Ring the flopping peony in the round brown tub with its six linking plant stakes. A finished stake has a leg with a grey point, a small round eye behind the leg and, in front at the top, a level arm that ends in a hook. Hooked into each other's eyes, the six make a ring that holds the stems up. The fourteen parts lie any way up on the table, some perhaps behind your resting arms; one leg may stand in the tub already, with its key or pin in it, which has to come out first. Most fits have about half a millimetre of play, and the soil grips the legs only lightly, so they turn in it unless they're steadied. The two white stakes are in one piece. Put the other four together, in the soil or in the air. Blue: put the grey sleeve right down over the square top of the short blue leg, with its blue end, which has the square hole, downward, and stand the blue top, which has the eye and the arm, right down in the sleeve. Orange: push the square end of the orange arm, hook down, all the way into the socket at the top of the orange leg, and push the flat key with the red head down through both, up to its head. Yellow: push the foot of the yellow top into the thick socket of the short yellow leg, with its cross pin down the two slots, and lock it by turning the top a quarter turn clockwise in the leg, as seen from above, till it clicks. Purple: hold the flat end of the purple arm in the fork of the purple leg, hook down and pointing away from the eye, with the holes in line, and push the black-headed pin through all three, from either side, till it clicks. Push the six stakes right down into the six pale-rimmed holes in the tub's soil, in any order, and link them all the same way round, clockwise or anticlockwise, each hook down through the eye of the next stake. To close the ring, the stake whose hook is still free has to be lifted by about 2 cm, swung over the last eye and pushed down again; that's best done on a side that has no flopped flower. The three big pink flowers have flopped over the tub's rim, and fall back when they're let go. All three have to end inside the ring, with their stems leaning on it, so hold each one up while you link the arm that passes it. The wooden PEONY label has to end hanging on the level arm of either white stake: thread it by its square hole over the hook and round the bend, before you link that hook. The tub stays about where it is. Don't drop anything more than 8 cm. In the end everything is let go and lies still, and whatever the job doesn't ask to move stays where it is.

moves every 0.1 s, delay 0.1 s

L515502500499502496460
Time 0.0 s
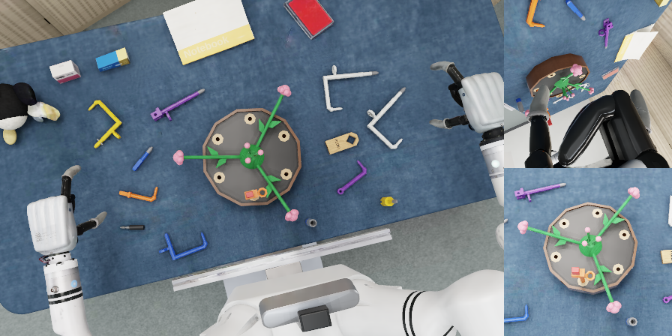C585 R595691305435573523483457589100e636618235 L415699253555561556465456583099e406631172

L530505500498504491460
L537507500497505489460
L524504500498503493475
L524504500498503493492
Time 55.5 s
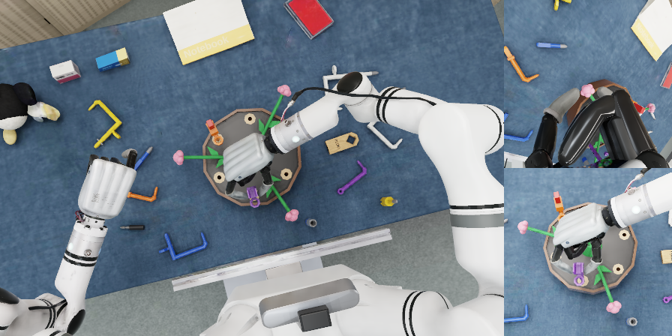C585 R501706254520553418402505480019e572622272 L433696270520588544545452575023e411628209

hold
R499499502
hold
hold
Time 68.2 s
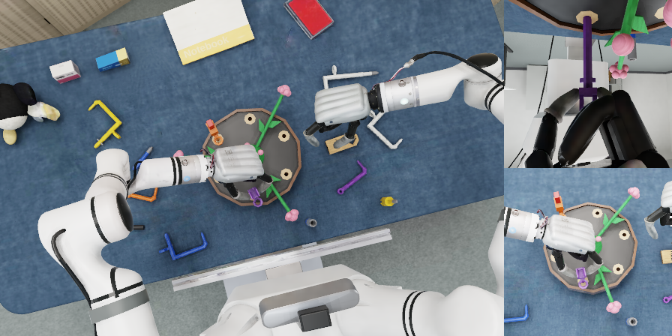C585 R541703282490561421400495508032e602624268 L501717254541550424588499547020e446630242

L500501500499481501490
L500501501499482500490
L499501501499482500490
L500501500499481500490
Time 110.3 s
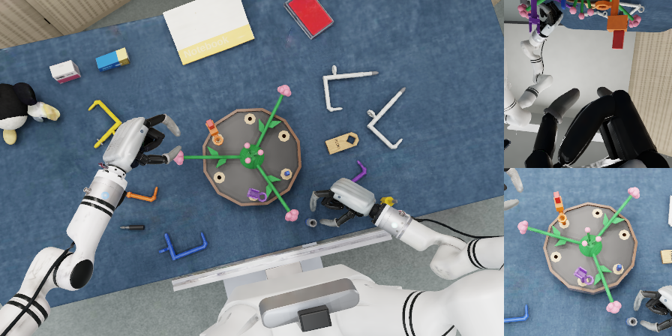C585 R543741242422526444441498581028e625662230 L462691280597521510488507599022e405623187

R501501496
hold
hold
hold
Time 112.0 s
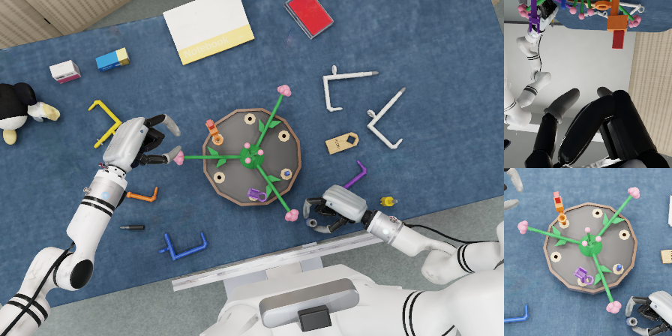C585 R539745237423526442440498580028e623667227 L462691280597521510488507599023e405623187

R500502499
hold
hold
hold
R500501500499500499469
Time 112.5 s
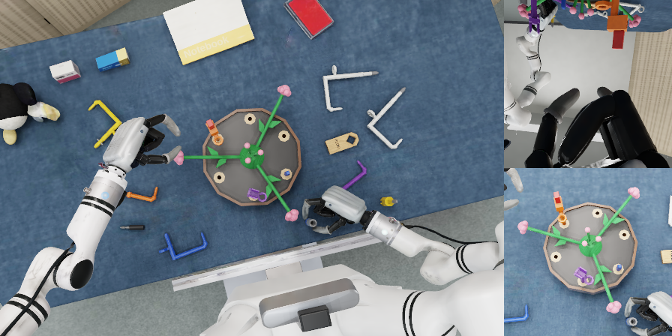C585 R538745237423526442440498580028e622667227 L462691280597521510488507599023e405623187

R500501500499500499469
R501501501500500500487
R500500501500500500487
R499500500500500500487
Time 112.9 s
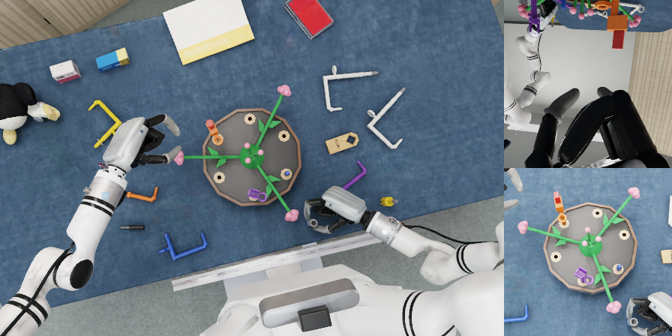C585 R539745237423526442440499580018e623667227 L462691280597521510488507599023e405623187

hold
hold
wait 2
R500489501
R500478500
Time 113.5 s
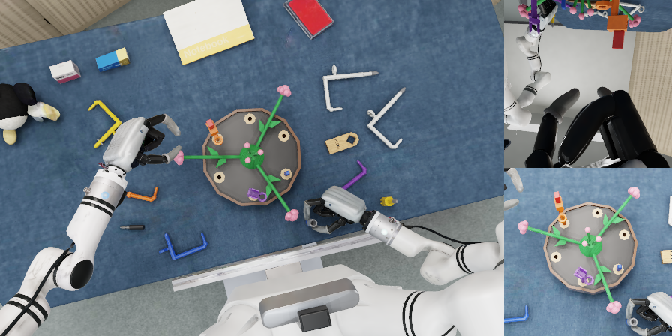C585 R538745237423526442440499580018e623666227 L462691280597521510488507599023e405623187

R501472501
R501472500
R501484500
R501495500
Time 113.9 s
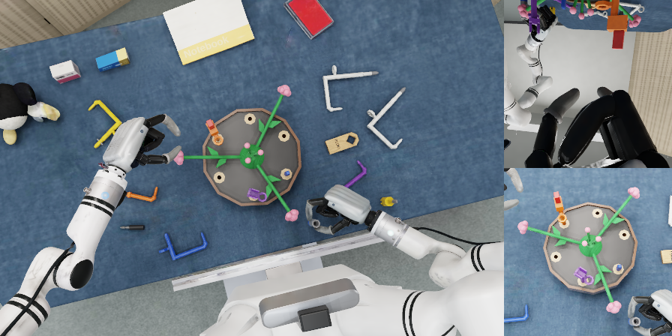C585 R538735237423526442440499580018e628659229 L462691280597521510488507599023e405623187

hold
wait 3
R494494512501503500490
R489488525502506501490
R490489522501506502490
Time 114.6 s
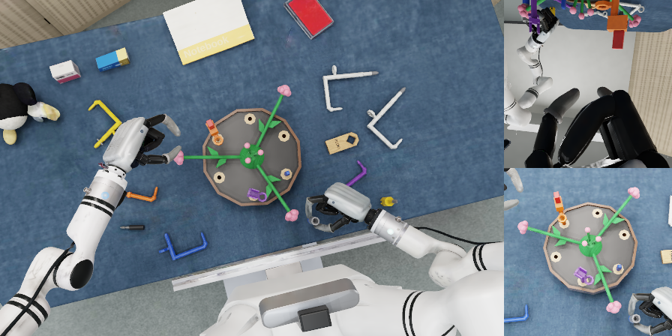C585 R537733240421527445442498582018e629658229 L462691280597521510488507599023e405623187

R491490520501505501490
R488488524501506501490
R486484530501507502490
R485485530501507502490
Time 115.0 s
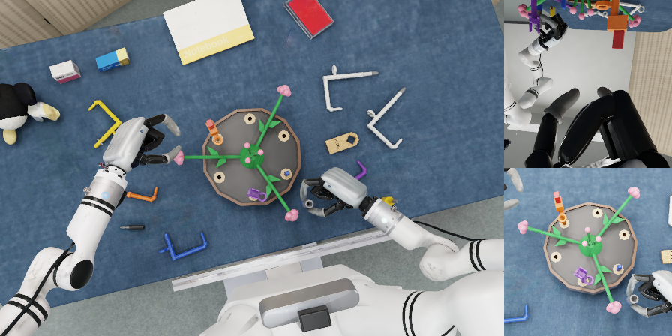C585 R533728251416526452450496586018e629658229 L462691280597521510488507599023e405623187

R485486527501507502490
R491492514500504501490
R491493511499504500490
R490494513498505499490
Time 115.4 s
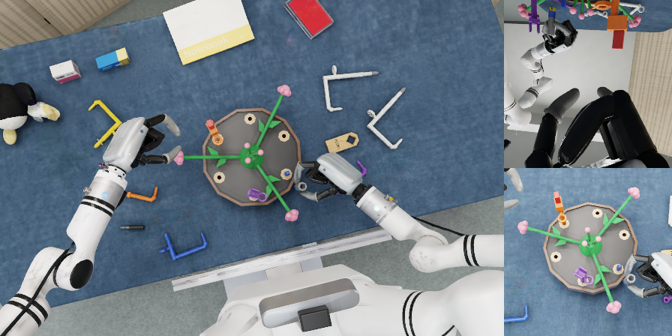C585 R528724260412526460457494590018e628659229 L462691280597521510488507599023e405623187

R489491514497505500490
R491494511497504500490
R492494508498503500490
R494496505
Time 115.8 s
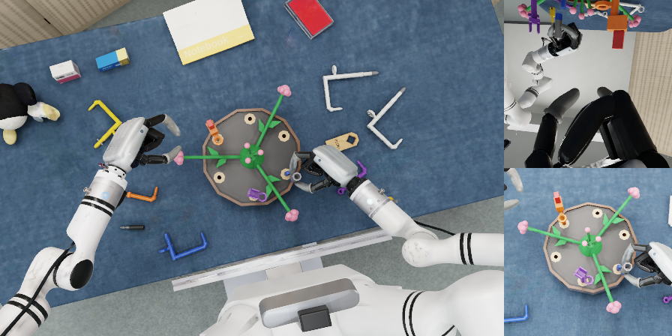C585 R525722265410527465463498593018e627661229 L462691280597521510488507599023e405623187

R495499505499502500490
R495502505
R494502505499502500490
R496504505
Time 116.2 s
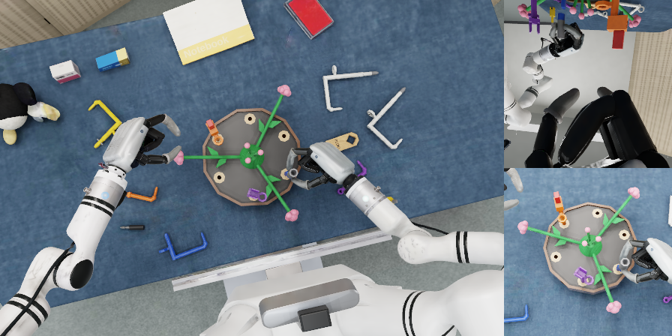C585 R523722267410527466465499594018e626662229 L462691280597521510488507599023e405623187

R496503504499502500490
R498501503
R498499501
hold
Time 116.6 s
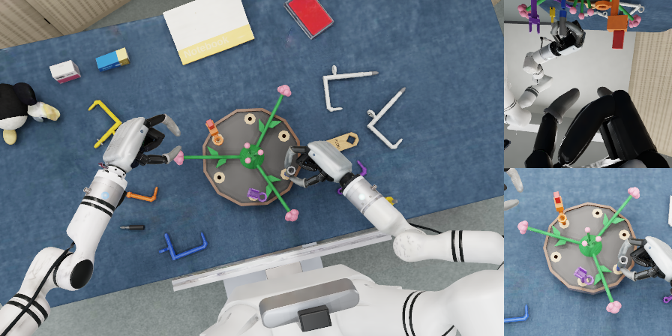C585 R522723268409527468467501594018e625663230 L462691280597521510488507599023e405623187

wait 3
R500502501501499501490
R500504500501498502490
R500505499
R499504498
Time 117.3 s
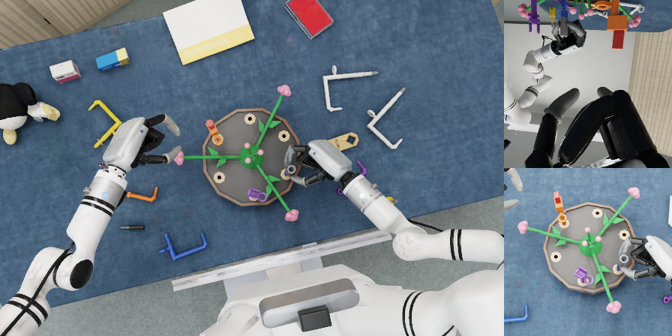C585 R522723268409526468466499594018e624664230 L462691280597521510488507599023e405623187

R499503499
R500503498
R500503498
R500504499
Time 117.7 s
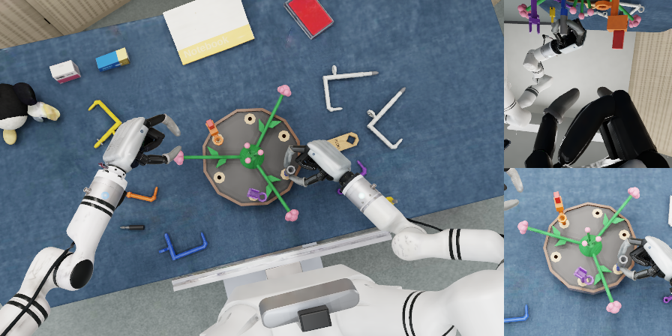C585 R522724268409526467466499594018e624664230 L462691280597521510488507599023e405623187

R500504499
R500504499
R500504499
R500504499
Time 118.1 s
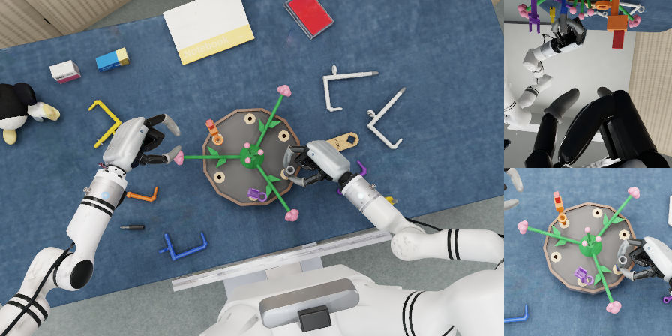C585 R522725268409525467465498594018e624664230 L462691280597521510488507599023e405623187

R500500500
hold
R501500500
hold
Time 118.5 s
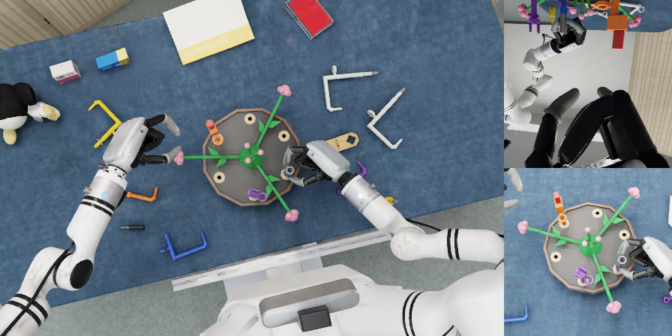C585 R522725268409526467465499594018e624664230 L462691280597521510488507599023e405623187

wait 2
R500498499
R500497499
R500498500
hold
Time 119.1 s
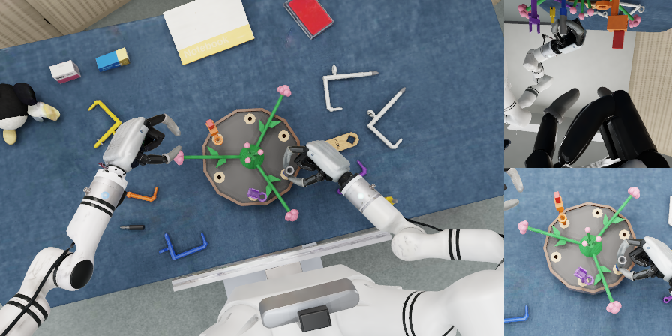C585 R522724268409526467465499594018e624664230 L462691280597521510488507599023e405623187

hold
hold
R501500500500494501490
R501500500500487501490
R502502501502484498490
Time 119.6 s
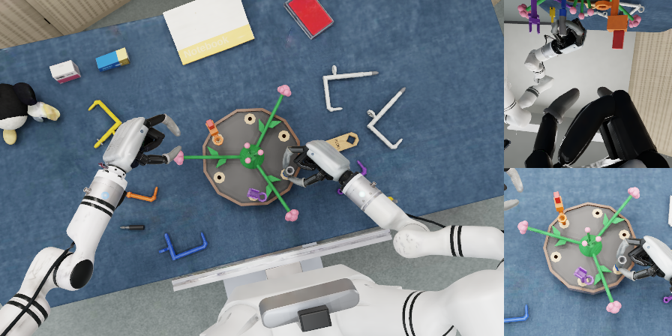C585 R522723268411523462460499592018e624662233 L462691280597521510488507599023e405623187

R502502500503484498490
R502502499502484498490
R502503499502483498490
R501502500502483499490
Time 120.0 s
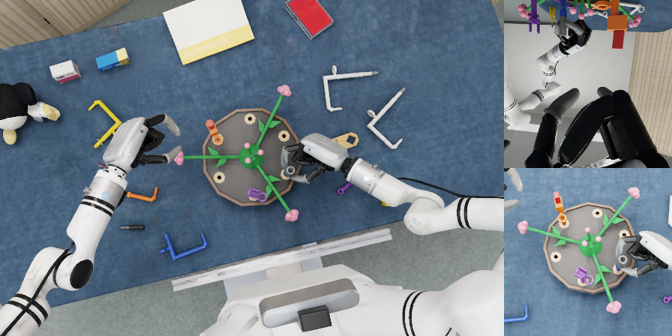C585 R522723268421523443441499581018e622654245 L462691280597521510488507599023e405623187

R501502500503484499490
R501502500503484499490
R501501500502484499490
R501501500502484499490
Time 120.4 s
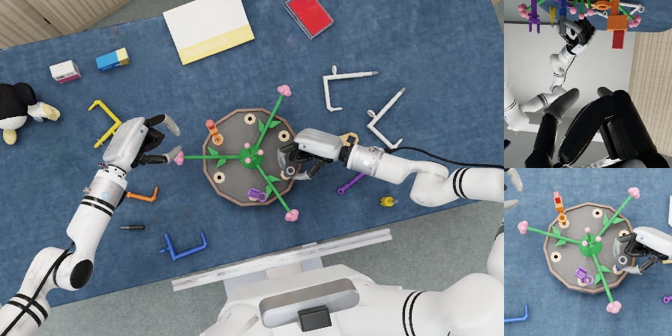C585 R522724268436524427425499566018e614648256 L462691280597521510488507599023e405623187

R501501499502484499490
R501501499502483500490
R500501498501483500490
R500502498501490500490
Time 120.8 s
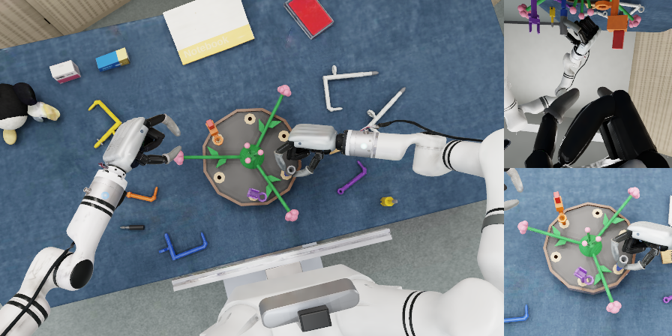C585 R523724268454525415412499547018e604646263 L462691280597521510488507599023e405623187

R499502498501496500490
R500503498
R500502498
R500502498
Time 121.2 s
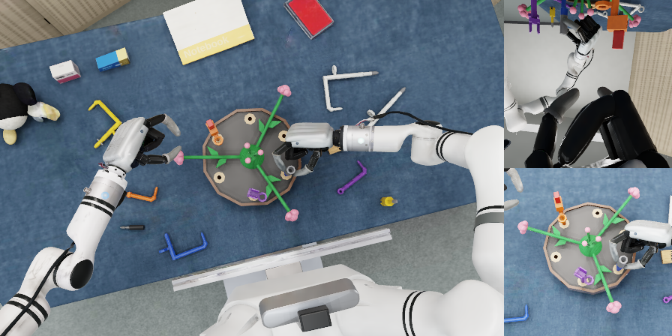C585 R522725268459526413409498542018e601647264 L462691280597521510488507599023e405623187

R500502498
R500503498
R500503498
R500503499
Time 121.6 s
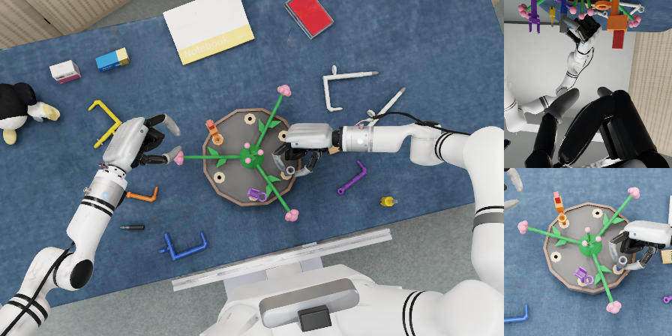C585 R522725268459526413409498542018e600648264 L462691280597521510488507599023e405623187

R500503499
R500505499
R500507499
R500506499
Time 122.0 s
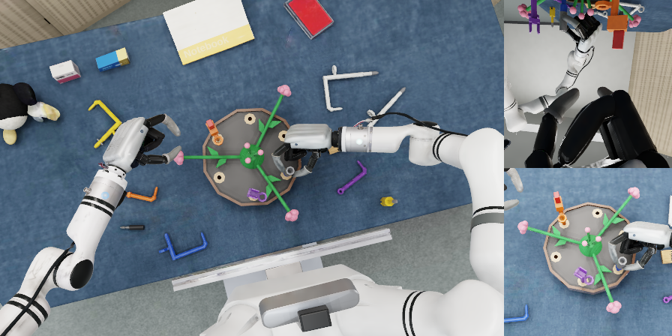C585 R522727268459526412409498542018e599650264 L462691280597521510488507599023e405623187

R500506499
R500507499
R501506499
R501505499
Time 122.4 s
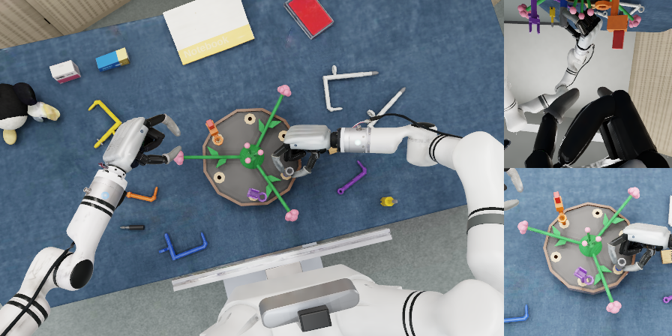C585 R522729268459526412409498542018e598652263 L462691280597521510488507599023e405623187

R500507499
R500507499
R500500500
R500500500500500500490
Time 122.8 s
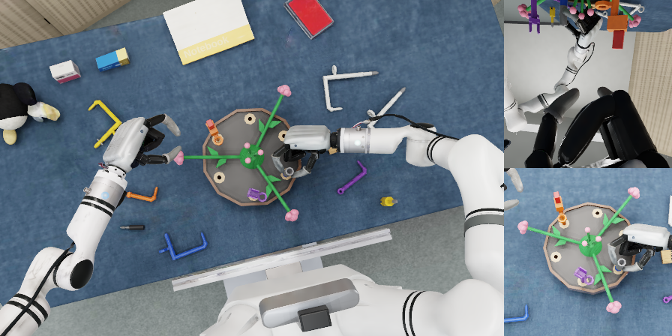C585 R522730268459525412409498542018e598654262 L462691280597521510488507599023e405623187

hold
hold
hold
hold
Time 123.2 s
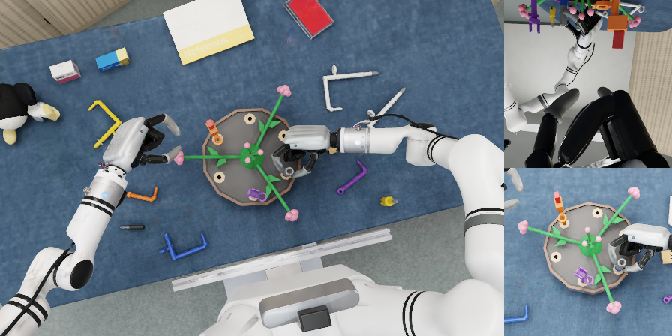C585 R522730268459526412409498542018e598654262 L462691280597521510488507599023e405623187

hold
R500500500500501499490
R500501499
R501502499
R501503499
R500503499
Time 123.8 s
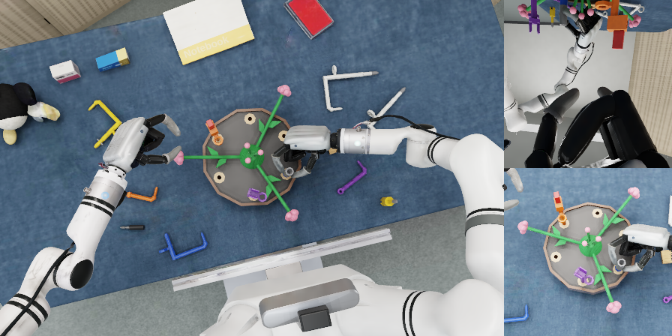C585 R522731268459526413409498542018e598654262 L462691280597521510488507599023e405623187

R500503499
R501503499
R500500500
R500500500500500500490
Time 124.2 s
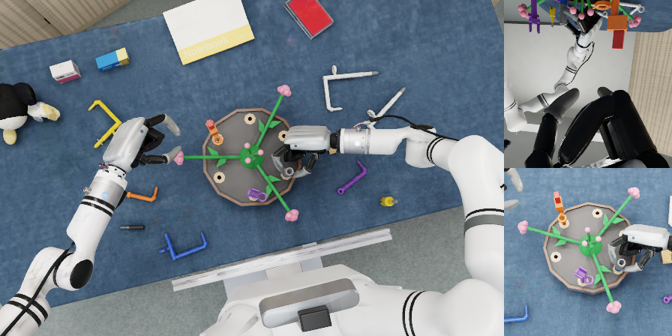C585 R522731268458525413409498542018e598655262 L462691280597521510488507599023e405623187

hold
hold
hold
hold
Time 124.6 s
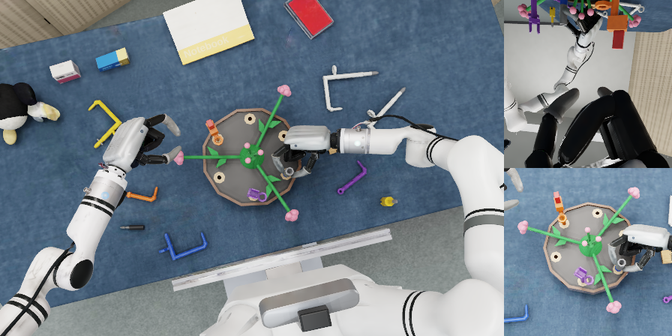C585 R522731268459525413409497542018e598655262 L462691280597521510488507599023e405623187

hold
R500500499500500498490
R501501499
R501501500
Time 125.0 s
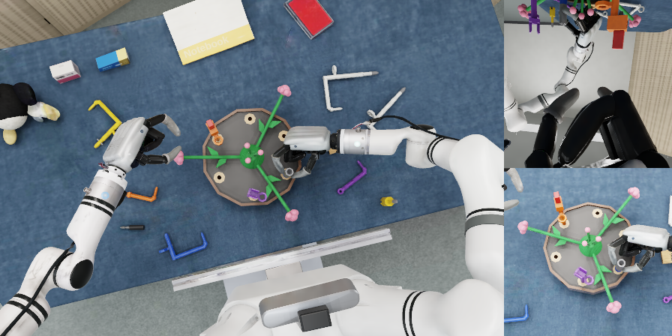C585 R522731268459526413409499542018e598654262 L462691280597521510488507599023e405623187

R501502500
R500503499
R500503498
R500503498
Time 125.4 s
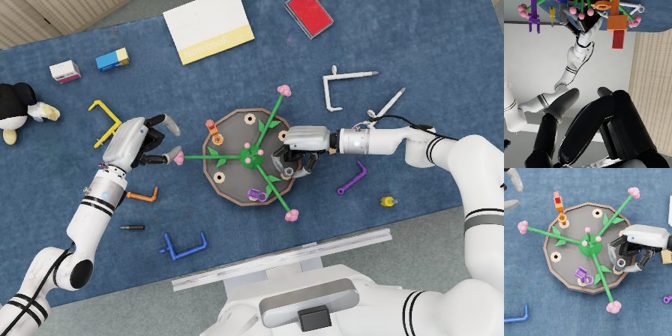C585 R522731268459526413409498542018e598654262 L462691280597521510488507599023e405623187

R501504499
R501504500
R501504500
R501504499
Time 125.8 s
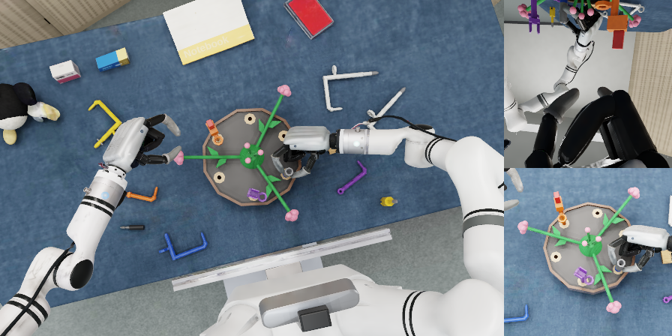C585 R522732268459525413409498542018e597655262 L462691280597521510488507599023e405623187

R500500500500500500490
hold
hold
hold
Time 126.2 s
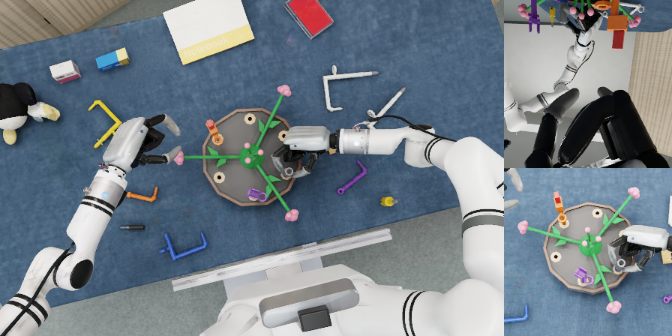C585 R522732268459525412409498542018e597656262 L462691280597521510488507599023e405623187

R500500500500500500524 L500500500500500500496
R500500500500500500524
R500500500500500500516
R500500499500500500505
hold
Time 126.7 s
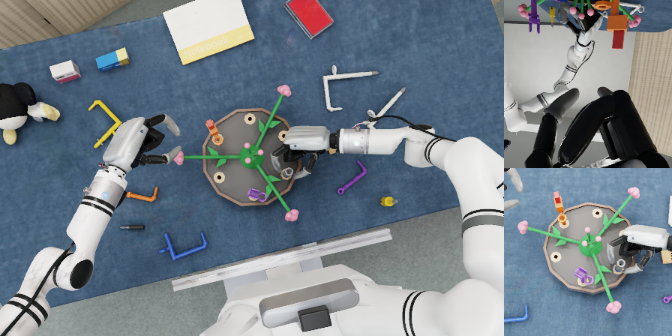C585 R522732268459525413409498542029e597656262 L462691280597521510488507599023e405623188

hold
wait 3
R502497504 L489507508495495501500
R504494508 L479513517489491502500
R503495507 L483510515490492500500
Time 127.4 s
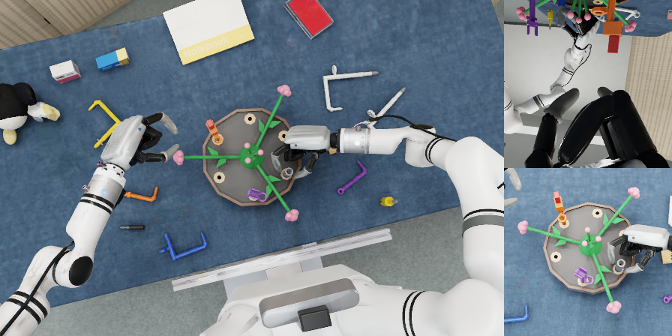C585 R523731269458525413410498543030e597655262 L459693282596523513484511598023e406622190

R504492508 L484510514490491501500
R507489512 L480515514487488502500
R514485519502501500500 L482512510488485501500
R520484521503502500500 L489511502490485500500
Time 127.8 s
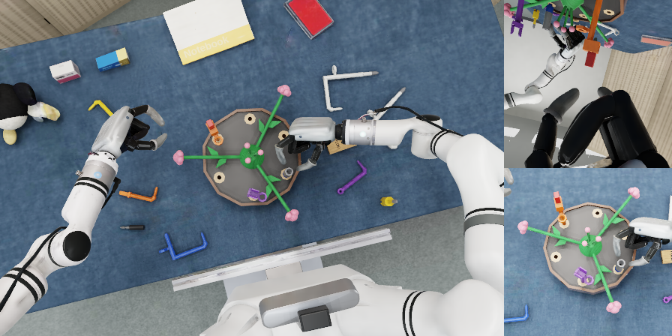C585 R525728274458525413410498543030e598653263 L452698288593528523469526591023e409613201

R516487515502502500500 L495508498493490500500
R519489513503503500500 L496506496494490500500
R524487514503505501500 L498507492493488500500
R523487516503505501500 L499507492493489500500
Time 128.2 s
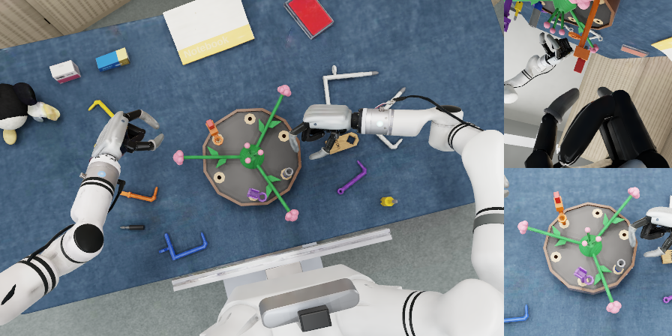C585 R533723281454529416412496547030e602649263 L450702286588531535455536581023e415606210

R523486513503504500500 L499507491494489500500
R526484513504504500500 L500507489494487499500
R524486513504504500500 L501507489494489499500
R523486512503504501500 L501507489494489500500
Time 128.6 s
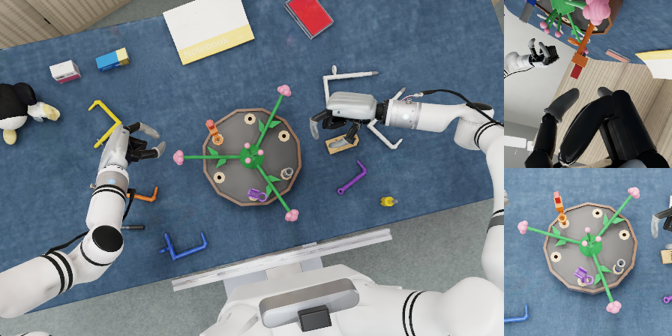C585 R544717287449533421415494552030e608644262 L450705282582534547442544569023e420603216

R526484512503504501500 L501508487493487500500
R525486512504504500500 L503508488494489499500
R512492506502502500500 L502508487493487500500
R502497501 L502510484492484500500
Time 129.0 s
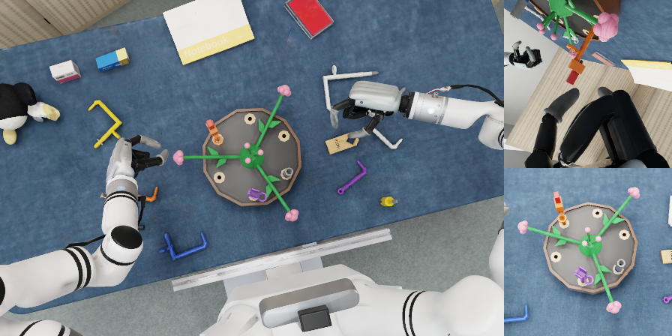C585 R553712291445536425418492557030e613641260 L450708278573538557432550554023e425602222

L503511481491483499500
L502511482491483499500
L503511482491483499500
L503511482490483499500
